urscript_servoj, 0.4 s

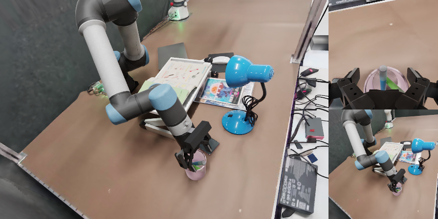R joints -221 -59 96 -149 -79 -25, 662 -331 126, 41 -10 -91, -23 -97 0, 85. Camera 796 -599 729, -45 52 -72, 86 47 -20
servoj([-3.8537, -1.0302, 1.6726, -2.6053, -1.3742, -0.4366])
rq_move(1)

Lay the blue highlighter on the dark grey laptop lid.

rq_move(121)
